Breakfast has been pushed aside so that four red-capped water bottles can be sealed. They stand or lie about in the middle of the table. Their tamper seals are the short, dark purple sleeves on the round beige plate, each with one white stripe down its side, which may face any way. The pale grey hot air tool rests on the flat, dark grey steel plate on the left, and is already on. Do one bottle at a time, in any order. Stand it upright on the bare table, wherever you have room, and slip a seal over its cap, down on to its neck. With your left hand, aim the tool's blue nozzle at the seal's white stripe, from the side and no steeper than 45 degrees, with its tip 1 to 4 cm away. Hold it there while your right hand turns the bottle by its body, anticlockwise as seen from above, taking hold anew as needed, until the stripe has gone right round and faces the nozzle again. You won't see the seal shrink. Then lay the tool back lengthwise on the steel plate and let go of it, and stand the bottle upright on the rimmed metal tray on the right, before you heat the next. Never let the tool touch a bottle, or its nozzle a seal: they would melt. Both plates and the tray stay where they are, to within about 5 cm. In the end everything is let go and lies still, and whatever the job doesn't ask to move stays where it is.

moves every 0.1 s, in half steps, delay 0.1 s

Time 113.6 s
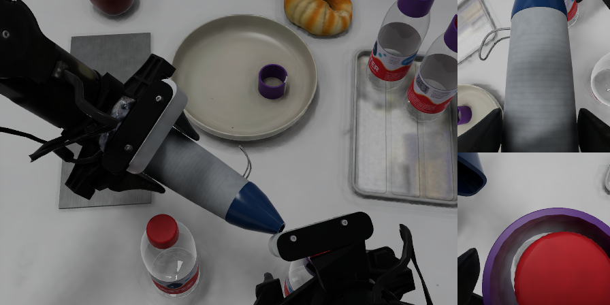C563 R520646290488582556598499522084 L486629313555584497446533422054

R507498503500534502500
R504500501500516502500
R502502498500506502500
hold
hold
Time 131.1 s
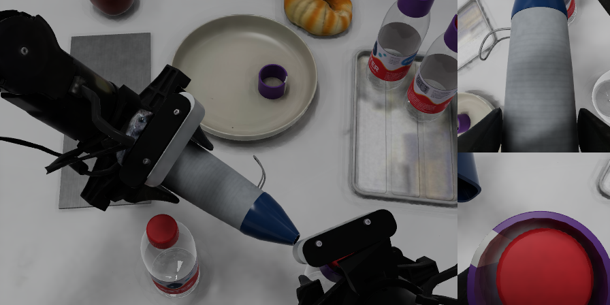C563 R525645289479584550591498542055 L490630311555584497446533422054

R487496494503448506490
R486492500505456507490
R489496498503454506490
R490494500505452507490
R489494498503434506490
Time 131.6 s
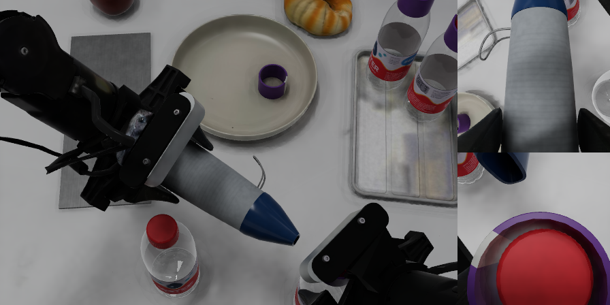C563 R524645287461584538570500572055 L490630311555584497446533422054

R488494500503446506490
R488492498503434506490
R489494496501424506490
R491494493501416504490
R491494491501420504490
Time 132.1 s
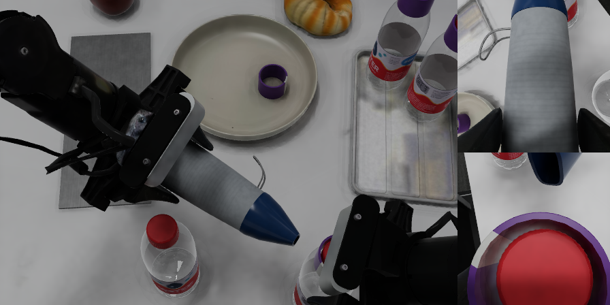C563 R523645288446583516530500595055 L490630311555584497446533422054

R492494491499438504490
R497494492499452504490
R497494494498474502490
R497494494498488502490
R497496496498496502531
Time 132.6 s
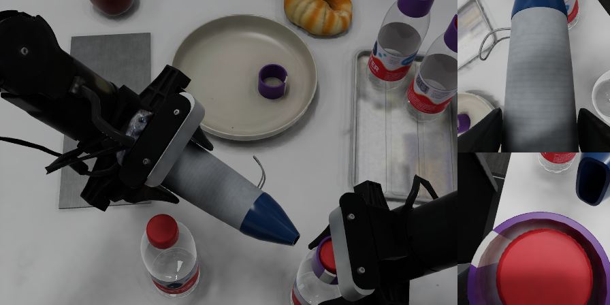C563 R522645287443582496494501600055 L490630311555584497446533422054

R497496496498498502531
R498496500498524502522
R499498504500550502500
R499500508500584502500
R500500510500608502500
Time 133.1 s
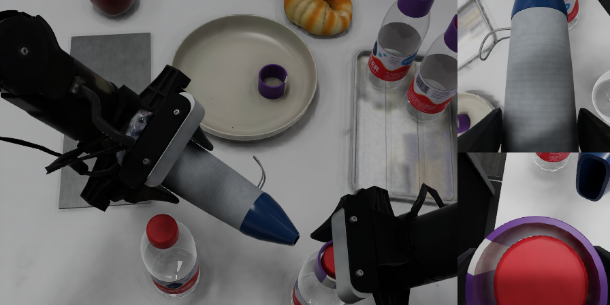C563 R522645286443582503507502600085 L490630311555584497446533422054

R504502514500614500500
R504498515503590504500
R512502512502570500500
R510498511504556499500
R504494512505546503500
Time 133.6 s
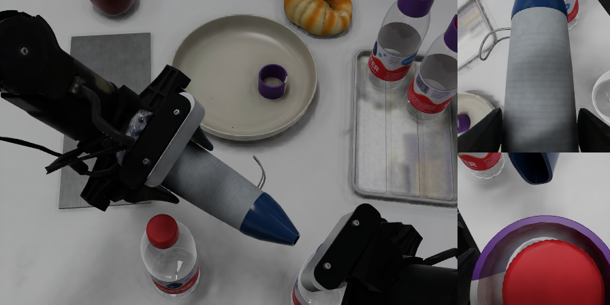C563 R522646287457584534564502577085 L490630311555584497446533422054

R505496507504542501500
R505496505504540501500
R502492510507542505500
R503494508505548503500
R501492508507554505500
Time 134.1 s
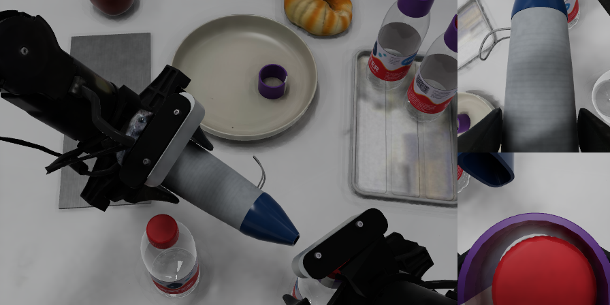C563 R524646288470584546584500555085 L490630311555584497446533422054

R505496507505568503500
R506494511505580503500
R504492512505570503500
R505494507504556501500
R503496504504532501500
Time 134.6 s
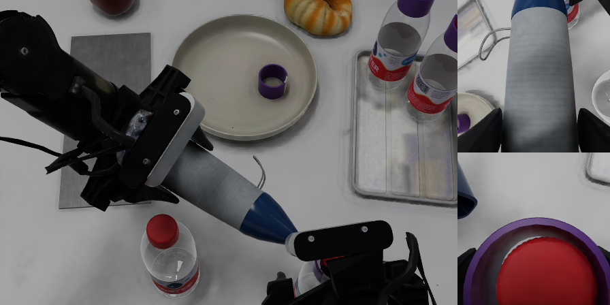C563 R524645288494582556599500512085 L490630311555584497446533422054

R501496504502516502500
R501496504
R499496504
R498496502
R498496502
R498496502
R498496502
R498496502
R498498502
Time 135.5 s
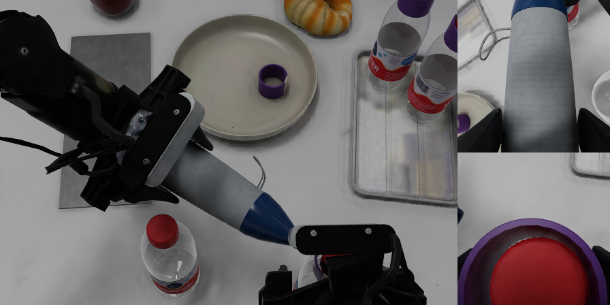C563 R525645289499582557600500501085 L490630311555584497446533422054

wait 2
R500498498 L507500503500504500490
R499500494 L511500504500508500490
R499498496502498500460 L515498506500512500490
R502498498502500500460 L517498505500514500490
R502498498500500500465 L512498502500512500490
R502500498500500500481 L506498497498508500490
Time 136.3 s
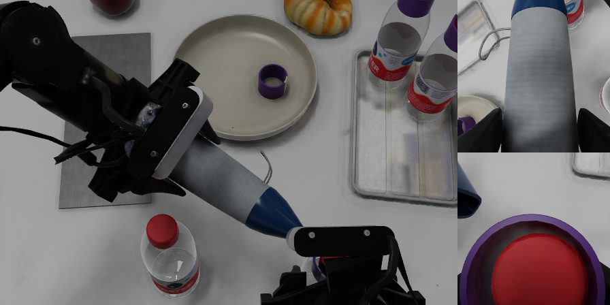C563 R524645288499582558600500501055 L492630313555584497444534424054

R500496498500482500481 L503498495
R500490498500464500481 L503498495
R496492499500436500490 L504498497
R491492497500418502490 L504498497
R489498492498422502490 L504498497
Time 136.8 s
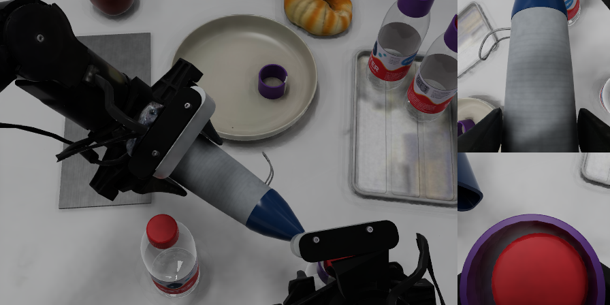C563 R525645288489583555598498522055 L492630313555584496443534425054

R485492496505428505490 L504498497
R489498492501442504490 L504498497
R489498494501448506490 L502498498
R488494498505456507490
R491498497503454506490
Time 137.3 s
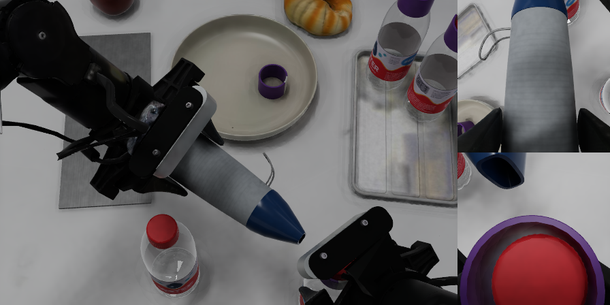C563 R524645287467584543578499562055 L492630313554584495442533426054

R490494500505452507490
R490496500503434506490
R488494500503446506490
R488494498503434506490
R489494496501424504490
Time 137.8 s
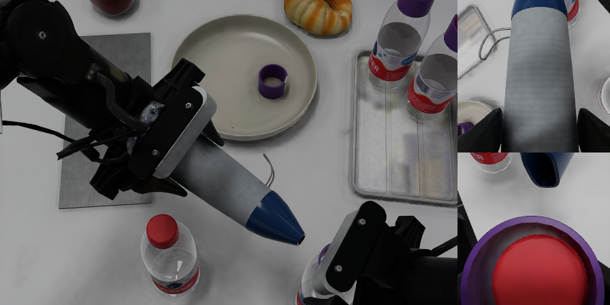C563 R523645287451583527549501587055 L492630313554584494441533426054

R491494495501418504490
R493496493501420504490
R495496493501438506490
R497496492501454504490
R497496494499474504490
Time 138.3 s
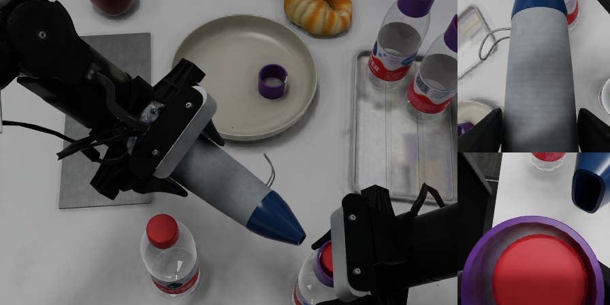C563 R522645287443582500501501600055 L492630313555584494442533426054

R497496494498488502490
R497496496498496502531
R497498496498498502531
R498498498498524502522
R498500502500550502500
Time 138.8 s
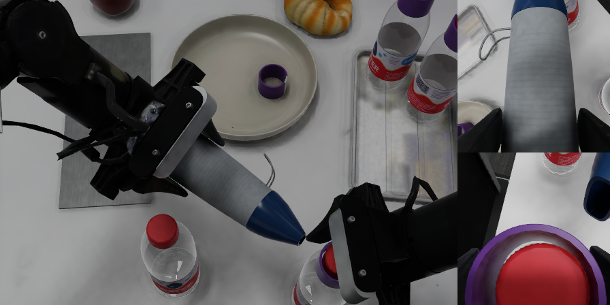C563 R522644286443582495493501600083 L492630313555584494442533426054

R501502506500586502500
R502502510500608502500
R506502513500614500500
R506498513501590504500
R514504510502570500500
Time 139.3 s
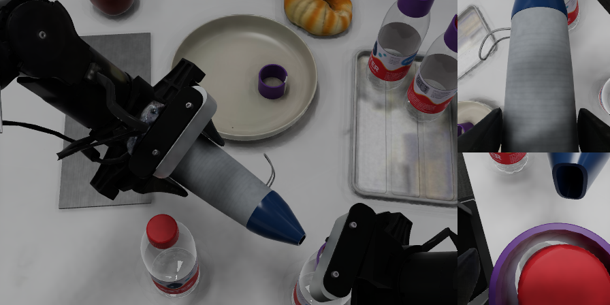C563 R522645286450583526548502587084 L492630313555584494442533426054

R511502508504558499500
R506498509505548503500
R505498507502544502500
R505498505504542501500
R503494508507542505500
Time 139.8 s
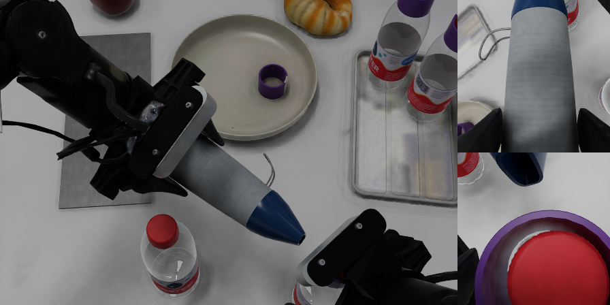C563 R523646286465584541577501564084 L492630313555584494442533426054

R503498506505548503500
R503496506505552505500
R507500505503568504500
R507498507505578503500
R505496507505570503500
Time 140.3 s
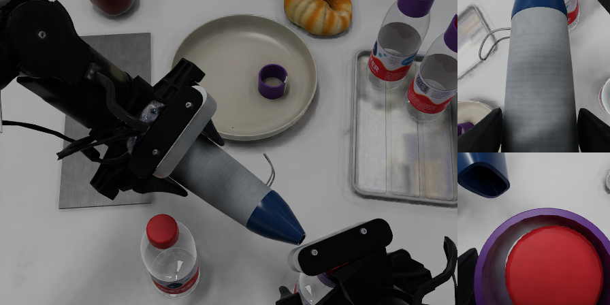C563 R524645287483583554595499532084 L492630313555584494442533426054

R509496507504558501500
R507498503502532500500
R504500501500514500500
R500500500500504500460
R500500500500502500460
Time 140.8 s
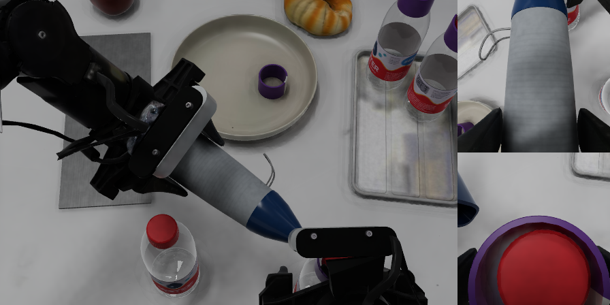C563 R525645288499581558600500502077 L492630313555584494442533426054

R500500500500500500465
R500502498500500500480
R498496498500482500480
R496492499500466500480
R494494499500438500490
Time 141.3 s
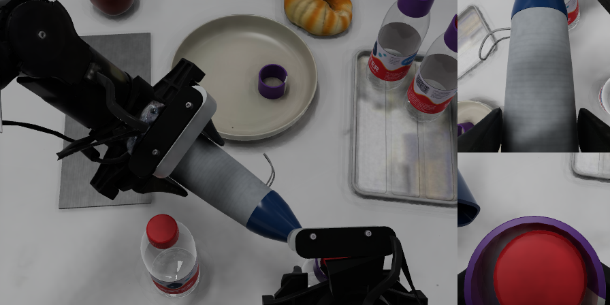C563 R525644288498581558600499505056 L492630313555584494442533426054

R491494497500418502490
R491500491496420503490
R487494496503426504490
R489500492500440502490
R489500492501448504490
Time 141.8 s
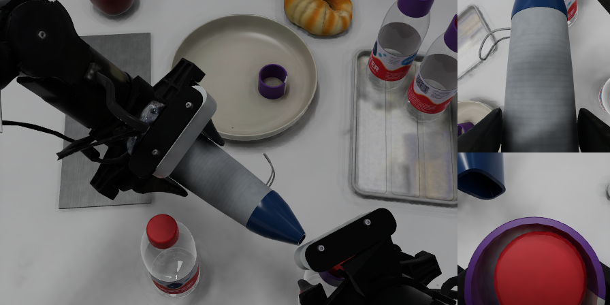C563 R525644288474584548587498550056 L492630313555584494442533426054

R487496496505456507490
R493500495501456506490
R491498497503452506490
R491498497503434504490
R489496498503444506490
